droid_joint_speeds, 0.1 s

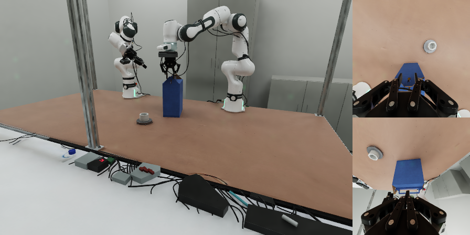R joints 30 -21 5 -141 64 125 76, 313 -111 353, -17 75 -64, -98 -22 0, 0. L joints -13 0 -31 -115 1 114 -61, 405 153 299, 0 0 -100, 30 -96 0, 42. Camera 1665 804 487, -85 -41 -32, -43 90 0

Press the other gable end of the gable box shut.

[0.00, 0.00, 0.00, 0.00, 0.00, 0.00, 0.00, 1.00, -0.03, -0.07, -0.03, -0.11, -0.04, 0.05, -0.05, 0.52]
